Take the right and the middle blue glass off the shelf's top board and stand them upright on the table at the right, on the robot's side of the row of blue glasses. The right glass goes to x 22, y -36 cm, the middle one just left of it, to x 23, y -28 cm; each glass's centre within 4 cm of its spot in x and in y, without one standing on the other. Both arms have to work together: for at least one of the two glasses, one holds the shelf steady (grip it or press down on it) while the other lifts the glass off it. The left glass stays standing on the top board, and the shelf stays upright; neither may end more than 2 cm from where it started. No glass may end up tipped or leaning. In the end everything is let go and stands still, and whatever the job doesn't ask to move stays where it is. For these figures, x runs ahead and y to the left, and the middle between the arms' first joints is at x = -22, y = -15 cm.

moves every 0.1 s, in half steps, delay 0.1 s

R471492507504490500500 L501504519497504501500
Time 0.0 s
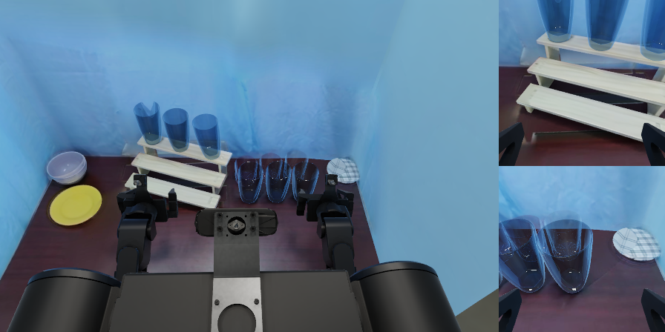C549 R555687393499539592600499502099e568696277 L440685390499537593600499501099e431696274

R447478514509484500500 L502508538495508502500
R448482512508484502500 L498506540495508502500
R446474519510484503500 L495502538497506501500
R439476524510482503500 L499506536496506503500
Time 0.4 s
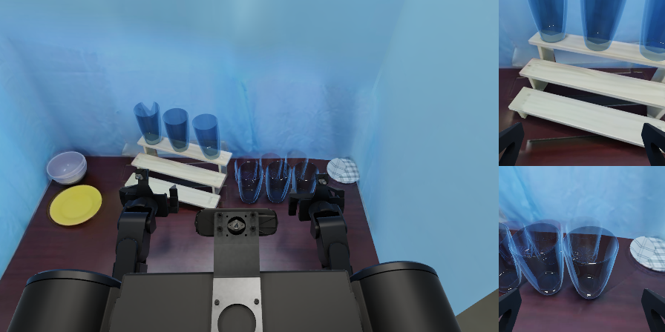C549 R546685394490536593599499511099e568696278 L441686395503539592600498497099e429696278

R427476526510480503500 L498510540494508503500
R448486520505486503500 L499502531497506501500
R447488521504486505500 L494504531496504503500
R440488526507484504500 L501510532495506502500
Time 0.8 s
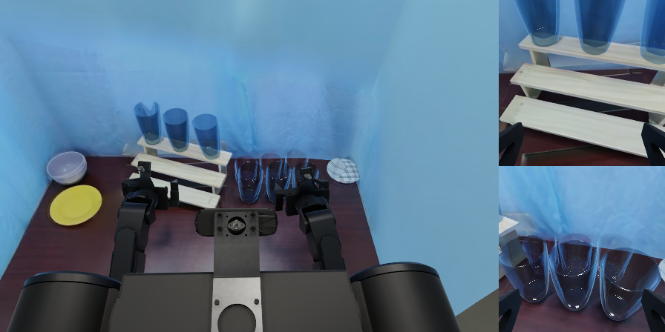C549 R535682397478531593597499523099e567696284 L441688400507542591600499493099e427695285

R425482532507482504500 L498506542495508502500
R448488524503488504500 L496502532496506503500
R449490527503488504500 L494504531496504503495
R440492531505486503500 L500508534495506502495
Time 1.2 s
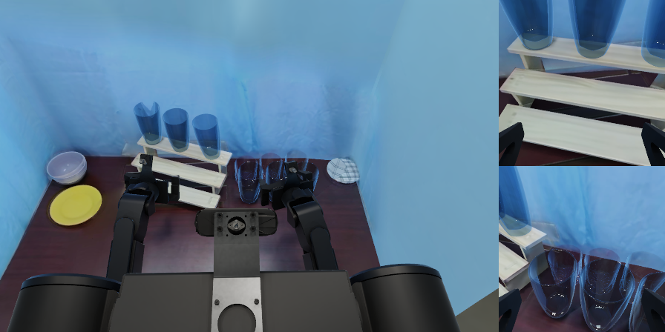C549 R523680401468527591594499533099e565696290 L442689406511544589599499488098e424693291

R425488537504484505500 L500506541495508502500
R446490527503488504500 L495502529496506503500
R450494529501490503500 L495506529495504504500
R444498535501488503500 L498508533495506504500
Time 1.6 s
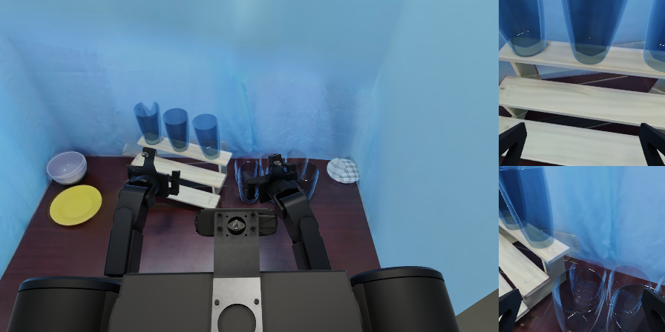C549 R512678405459525588591500542099e562695298 L442690412515546587599499484095e422692297

R428492540503484504500e485486565 L499506543496508503500
R449492531502490501500e497486551 L494502531496506503500
R453498531501492498500 L494508528495504502500
R447502539500490500500 L499510531495506502500
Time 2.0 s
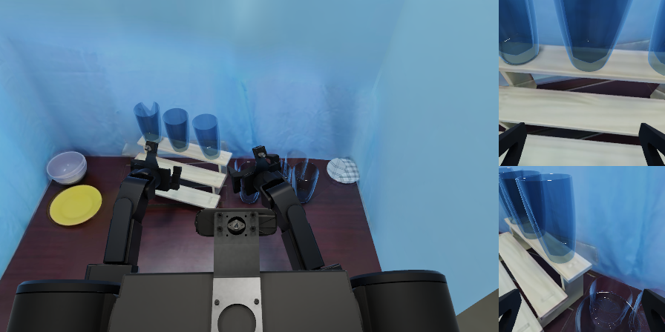C549 R501677411451523584586500550099e559693307 L443692418519549585598499479095e421689303

R434500546499488502500 L497510539494506503500
R449494536501492503500 L493506530496504503500
R450498532499492502500e490478552 L494516528496504503500
R448504537498490499500e493474558 L496528528496506503500
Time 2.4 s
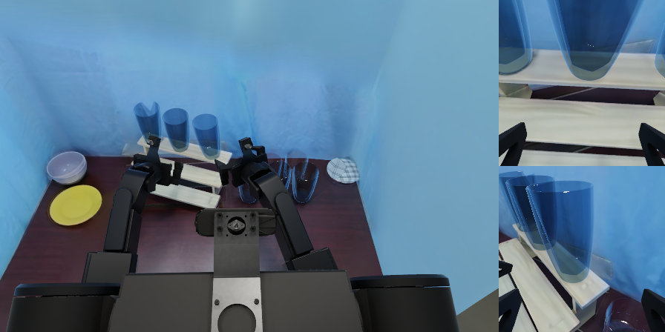C549 R490677417446522581583501556099e556690316 L443694423522551583597499475095e419687308

R447500539500490496500 L496530528495506502500
R477498529 L493534521
R486500508 L492536514
R494500503e509492512 L495538509
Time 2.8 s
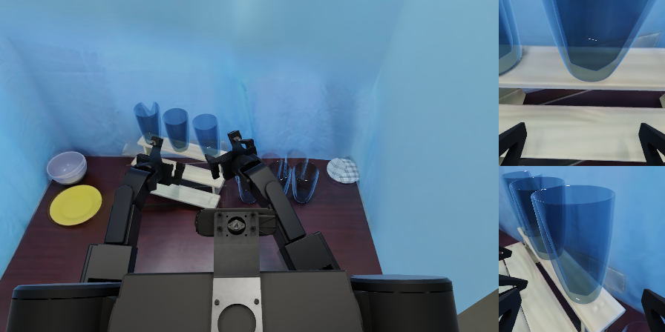C549 R484677423442523578581500559099e554687323 L443699427525552582596499472095e419685312

R496500503e514492512 L494524506496502503500
L497518505
R509494509 L494512506
R506494510 L493512505
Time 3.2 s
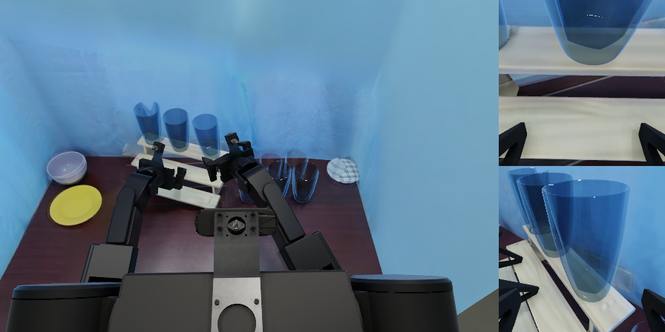C549 R482678421441524577580500560099e555687324 L443705427526553581596498471095e418685312

R503496506 L493514505
L494520503
Re518494510 L495524502
Re518492510 L494526499495498504500
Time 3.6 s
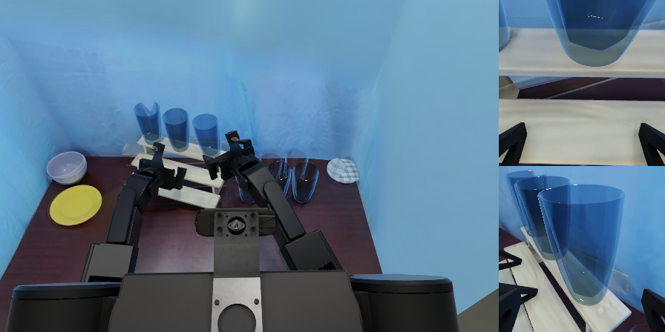C549 R482677423442523578580501560099e556686325 L443705429526550582596499471095e418685312

R496500498 L495526497494500503500
R493498496 L496524498494500503500
R496500498 L495520497494500503500
R496500498 L495520497494500503500
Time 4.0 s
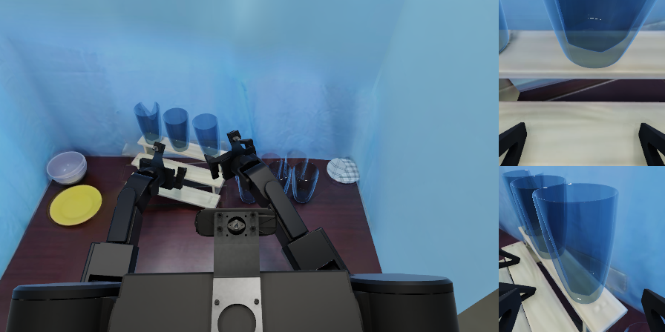C549 R483677423442523578580500560099e558685326 L443705429526550583596500471095e418685313

R496500498 L495520497494500503500
L495520497494500503500
L495520497495498502500
L496520495495498502500
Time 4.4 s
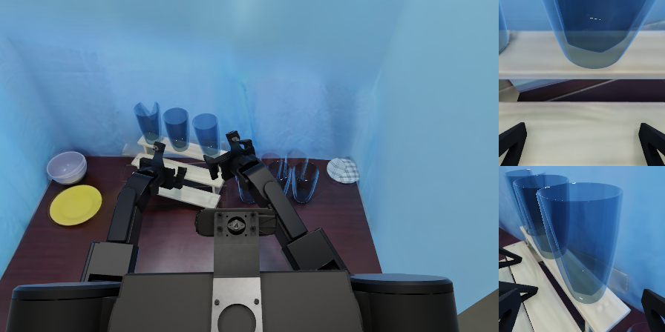C549 R482677422442523578580500560099e557685326 L443705429526550583595500470095e418685313

L496520495495498502500
L496520495495498502500
L496520495495500502500
L496520495495498502500
L496520495495498502500
R486500522 L496520495495498502500
R472498542 L496520495495500502500
R464502553 L496520495495500502500
R460506549 L496520495495498502500
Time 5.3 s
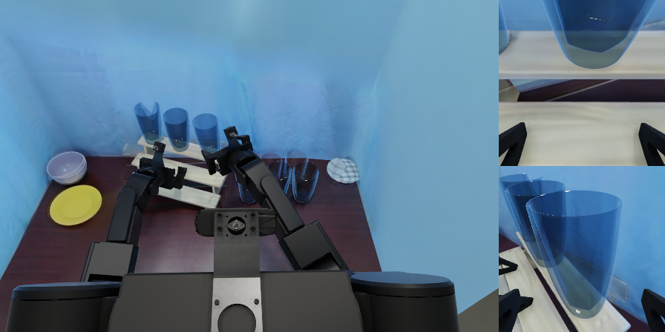C549 R480676428442522578580500560099e555682330 L443705429526550583595500470095e418685313

R469518540 L496520495495498502500
R474520536e488470539 L496520495495498502500
R480516528e492472535 L496520495495500502500
R482512524 L496520495495500502500
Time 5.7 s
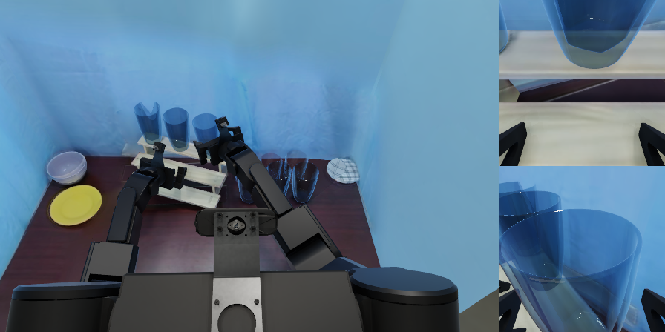C549 R473676436442522578580501560099e551677338 L443705429526550583595500470095e418685313

R492512518 L496520495495498502500
R488514509 L496520495495498502500
R491508504497500501460 L496520495495498502500
R495506502500500500460e502494508 L496520495495498502500
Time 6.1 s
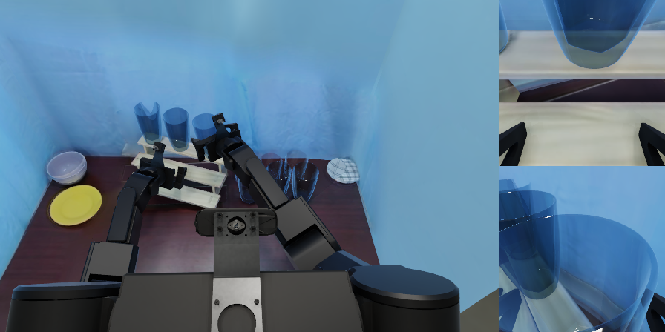C549 R472677439442523578580500560092e549674342 L443705429526550583595500470095e418685313

R496504500500500500460e504494505 L496520495495498502500
R498506499499498497460 L496520495495500502500
R506504501498500499460 L496520495495500502500
R507504504498500499460 L496520495495498502500
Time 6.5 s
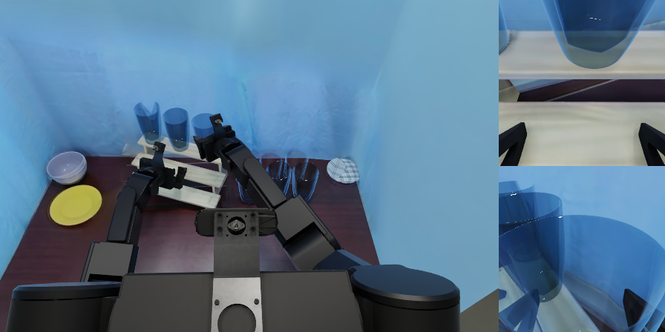C549 R470677439442522578580501560069e549673343 L443705429526550583595500470095e418685313

R508488502 L496520495495498502500
R509470500 L496520495495498502500
R512440491 L496520495495498502500
R513410480 L496520495495500502500
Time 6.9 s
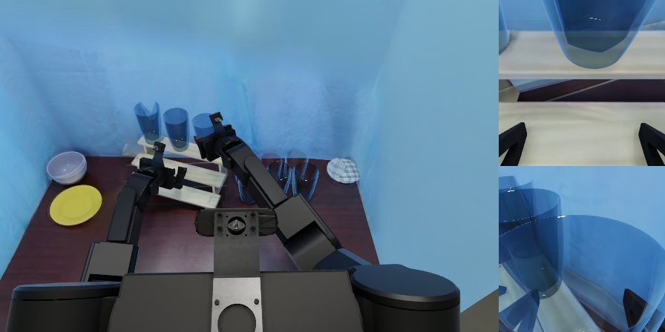C549 R471677439442527577580500560069e550672343 L443705429526550583595500470095e418685313

R506414485510500508490 L496520495495500502500
R498440492511498508490e510496503 L496520495495498502500
R497474496506498506490e507496504 L496520495495498502500
R499480497 L496520495495498502500
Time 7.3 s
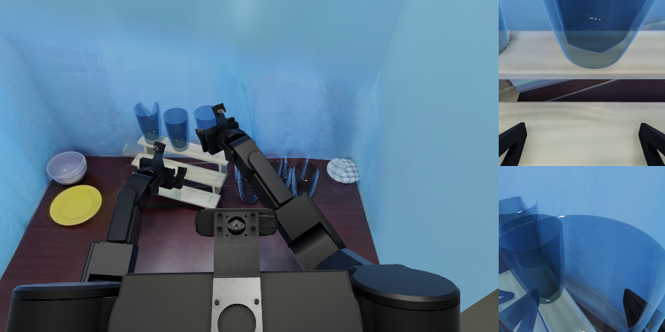C549 R473668437442526577580501560069e552672343 L444705429526550583595500470095e418685313

R493476496 L496520495495498502500
R491474495 L496520495495500502500
R493476496 L496520495495500502500
R495482497 L496520495495498502500
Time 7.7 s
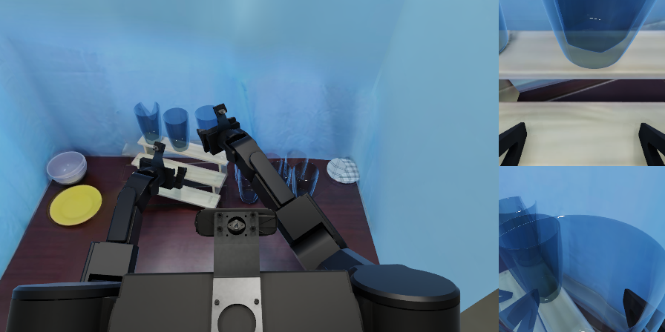C549 R474667437442525578580500560069e553672343 L444705429526550583595500470095e418685313

R496490500 L496520495495498502500
R497494501 L496520495495498502500
R498496499 L496520495495498502500
L496520495495500502500
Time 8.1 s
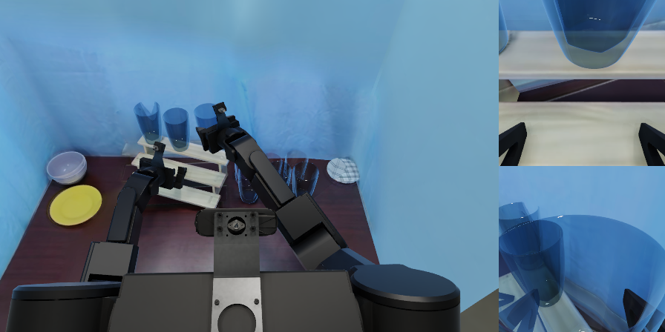C549 R473666437442523578580500560069e553672344 L444705429526550583595500470095e418685313

L496520495495498502500
L496520495495498502500
L496520495495498502500
R506508472498504499490 L496520495495498502500
R513516443498506499490 L496520495495500502500
R508518440 L496520495495498502500
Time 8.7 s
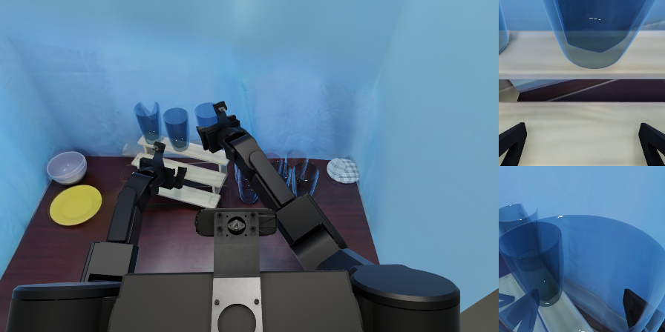C549 R474664435443523579581501558069e553673342 L444705429526550583595500470095e418685313

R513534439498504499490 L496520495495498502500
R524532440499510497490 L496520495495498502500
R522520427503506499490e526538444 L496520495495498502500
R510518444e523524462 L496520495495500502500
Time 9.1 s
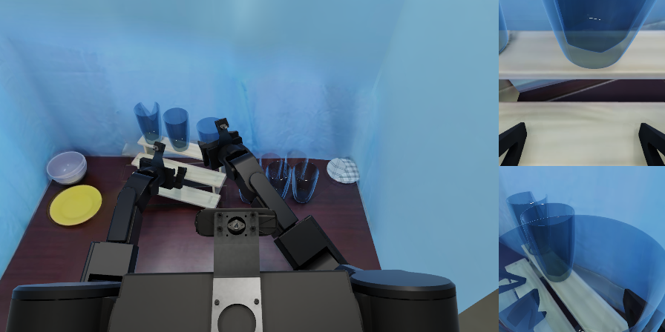C549 R476669423447523581584501555069e555681332 L444705429526550583595500470095e418685313

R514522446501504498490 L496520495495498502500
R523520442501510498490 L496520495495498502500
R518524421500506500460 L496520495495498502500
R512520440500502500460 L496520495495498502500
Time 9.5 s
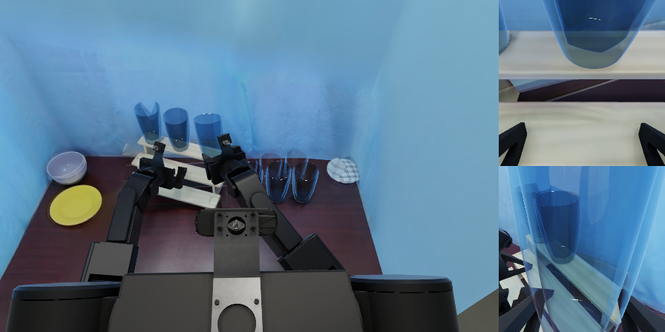C549 R479671412450522584586500551052e558686324 L444705429526550583595500470095e418685313

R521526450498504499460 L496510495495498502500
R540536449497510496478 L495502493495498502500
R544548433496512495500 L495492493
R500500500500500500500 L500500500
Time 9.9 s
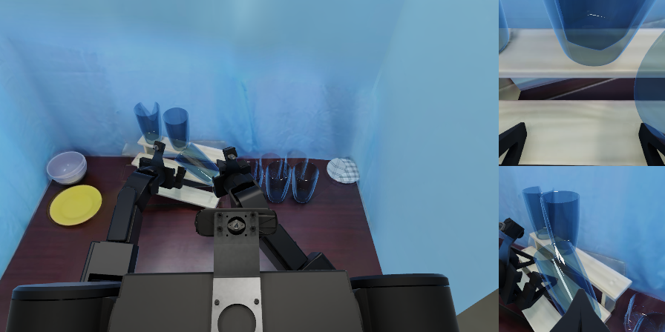C549 R484671402454519587588500547000e560690316 L443705429525552582596500471095e418685313

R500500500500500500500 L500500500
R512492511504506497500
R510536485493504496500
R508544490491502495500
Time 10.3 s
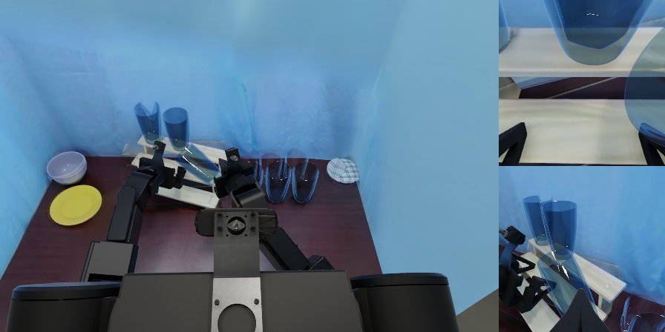C549 R485668402455516588589501546000e561690315 L443705429525553581596500471095e418685313

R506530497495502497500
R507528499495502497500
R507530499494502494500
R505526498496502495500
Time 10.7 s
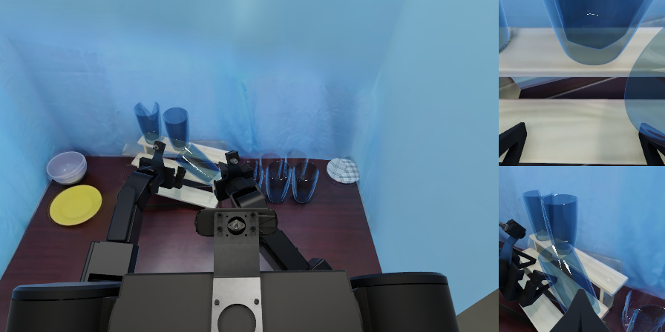C549 R485669401455517587589501546000e561691313 L443705429525553581596500471095e418685313

R505518498
R504516500
R504512502
R503506504
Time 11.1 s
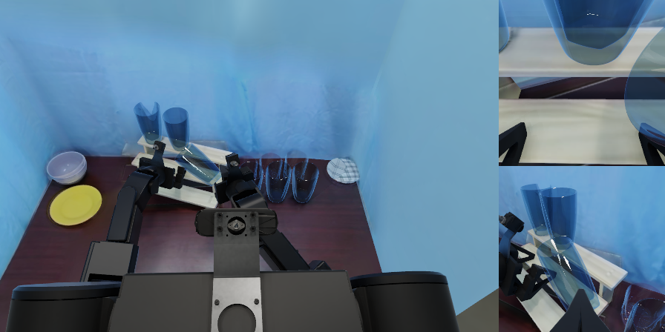C549 R485671400455519587589501545000e561691312 L443705429525553581596500471095e418685313

hold
hold
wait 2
R495504502493500492540
R491510504489498483540
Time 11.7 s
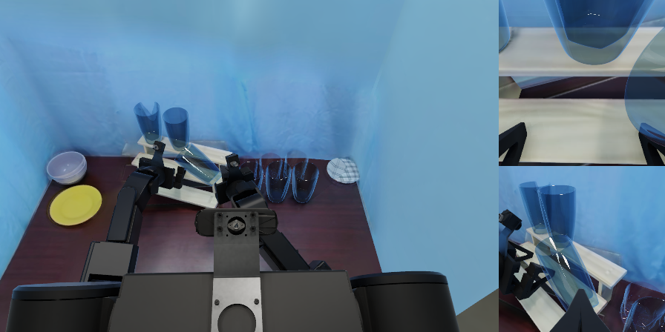C549 R486673400456522587589500545005e561691313 L443705429525553581596500471095e418685313

R480506507488496475540
R474500511489496471540
R472500510488496473538
R467504507486496472524
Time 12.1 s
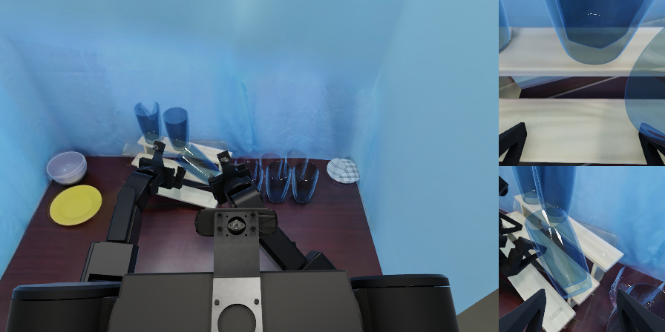C549 R485677402462540584588487546065e560689319 L443705429525553581596500471095e418685313

R465506506484496471508
R466504509486496472500
R467502510486496472500
R468506508484496471500
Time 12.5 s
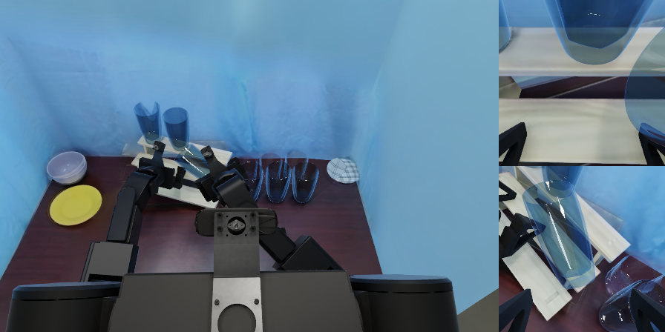C549 R481681403473558577583474549080e556684328 L443705429525553581596500471095e418685313

R468504508486494472500e473460558
R468506508486494472500e473456558
R470508509485496469500
R468510508482496470500
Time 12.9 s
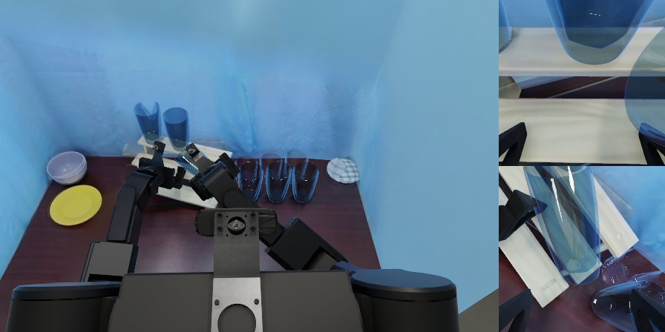C549 R479684404486571569575462554080e551678337 L443705429525553581596500471095e418685313

R466516509482494470500
R469520515484496471500
R477522517490498481500
R482520515495498493500e487472525
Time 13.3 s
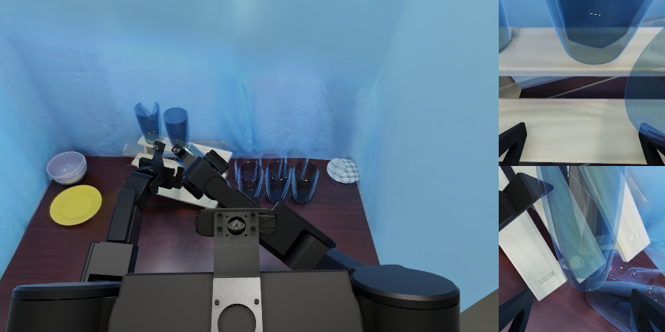C549 R475689406502580560566454560080e544671345 L443705429525553581596500471095e418685313

R490518510e499478522
R497510514500498496500
R500508512
R497510510497498496500
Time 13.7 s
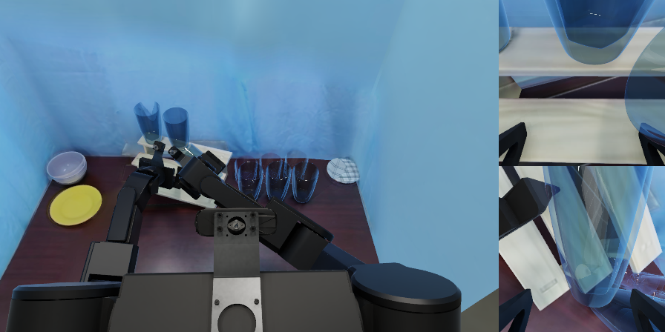C549 R473693408503581558564453561080e543668347 L443705429525553581596500471095e418685313

R495508509
R492506510
R491500504e498478520
R490496501e501478519
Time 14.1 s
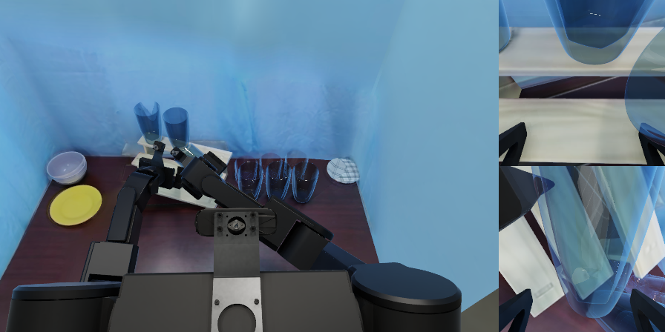C549 R474696410504582557564454562080e543667348 L443705429525553581596500471095e418685313

R496488507505498496500
R498494504
R496498500
R496494500
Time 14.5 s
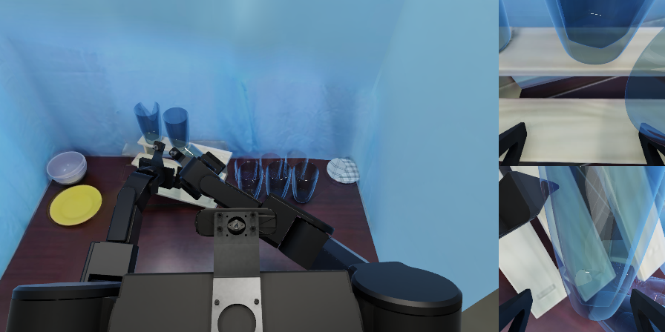C549 R473695410504582557563453562080e543665350 L443705429525553581596500471095e418685313

R496494500
R496494503
R497496501
hold
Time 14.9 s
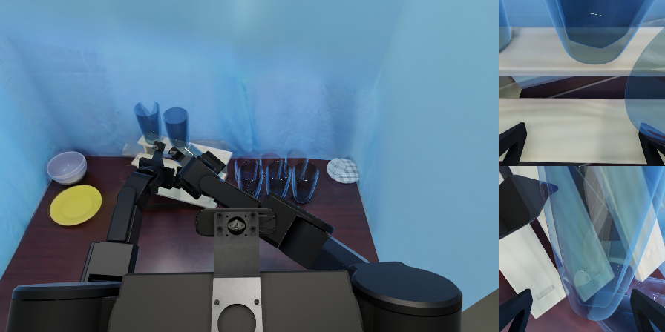C549 R473695410505581558562452562080e543665350 L443705429525553581596500471095e418685313

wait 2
R494496511504498502500
R491492520507498504500
R494498528508498502500
R492502532510498503500
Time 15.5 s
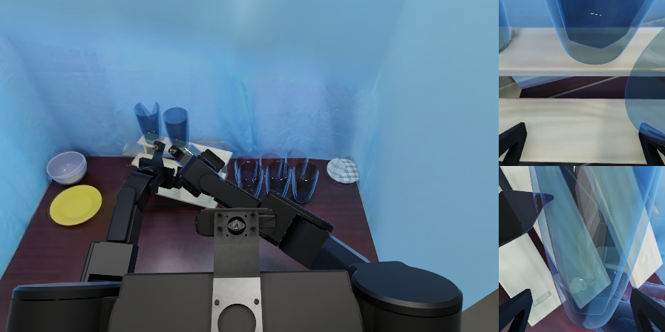C549 R472694413502580561563452561080e542664351 L443705429525553581596500471095e418685313

R495504518
R499510513e496484511
R497512514e497482514
R502512517
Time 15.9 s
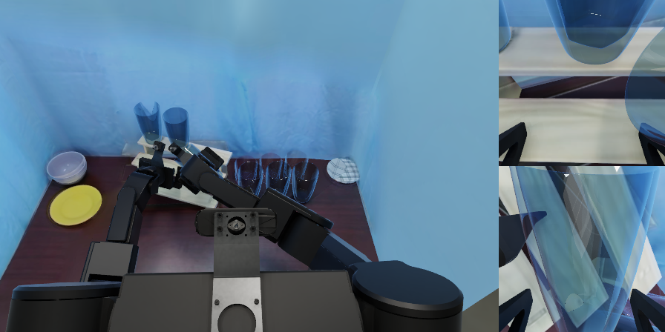C549 R471695417500577563563451560081e542663352 L443705429525553581596500471095e418685313

R503514511
R502516505
R497514505
R496514507
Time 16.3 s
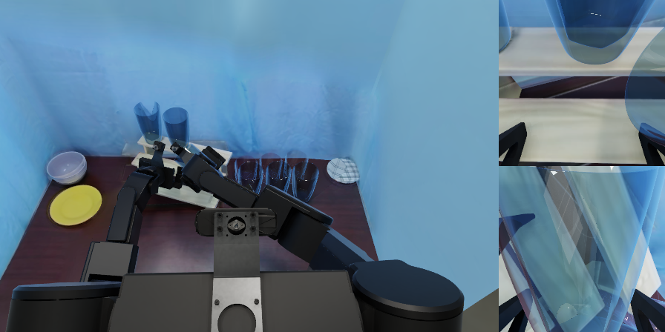C549 R472698420502577564563450559081e541661353 L443705429525553581596500471095e418685313

R494514506e492486510
R495508504498500499460e495486509
R500498504502500496460
R501498503500500500460
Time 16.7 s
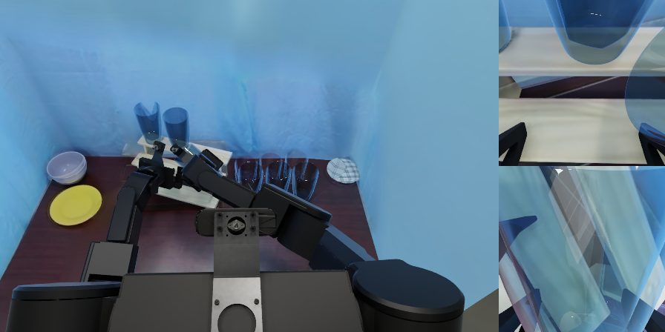C549 R472700421502578563563450560065e541659354 L443705429525553581596500471095e418685313

R498500499500500500460
R498500499500500500460
R498500499500500500460
hold
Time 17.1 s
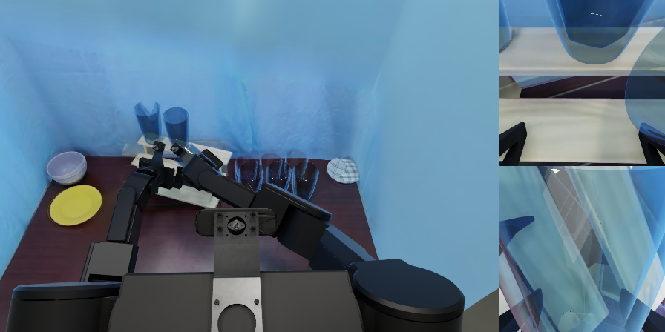C549 R472700421502578563563450560063e541659354 L443705429524553581596500471095e418685313

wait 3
R501486498
R502472496
R507454495
R507432495504496505490
R508418498506496506490
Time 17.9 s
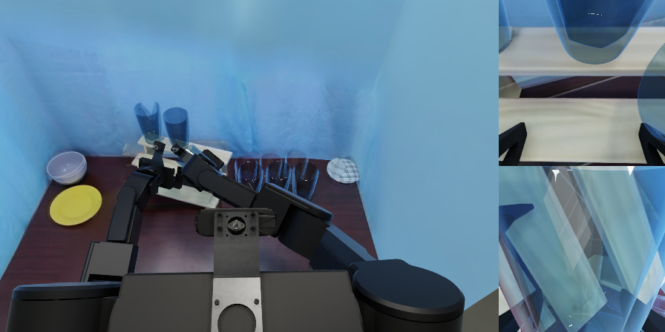C549 R474698418505579561562450560063e542659355 L443705429525553581596500471095e418685313

R510416499506498506490
R502438501507498508490
R496462503505498507490e516480513
R498480504e510484510
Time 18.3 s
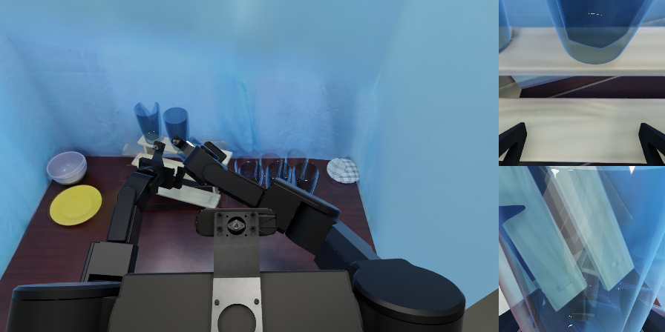C549 R475689417504578562562450560063e546657356 L443705429525553581596500471095e418685313

R502478508504496500490
R502482505
R502482505
R498484504
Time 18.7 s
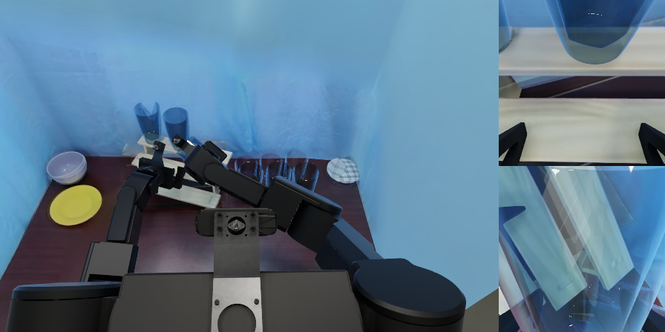C549 R476688417503578562562450560063e546656357 L443705429525553581596500471095e418685313

R497488501
R496494498
R500500500
hold
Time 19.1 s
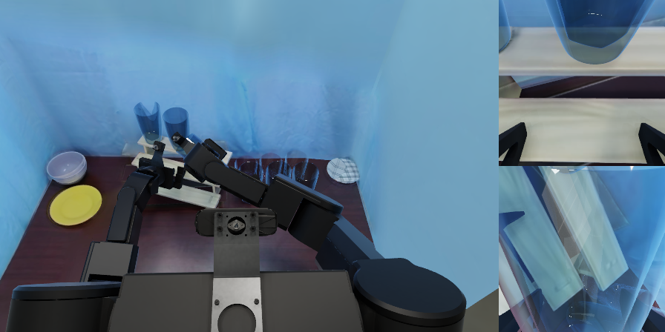C549 R475686418502578563562450560063e547656357 L443705429525553581596500471095e418685313

hold
R509498484507500508490
R516494467514500517490
R523496442518496521490
R521504425518494526490
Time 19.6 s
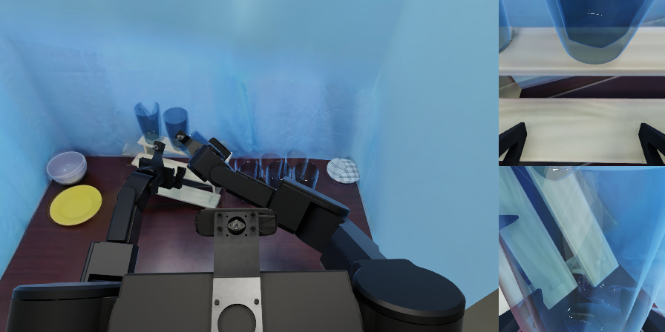C549 R478683416497572569566450555063e552658355 L443705429525553581596500471095e418685313

R520496422519492528490
R517492423520492529490
R525490429523496529490
R531498430520500527490
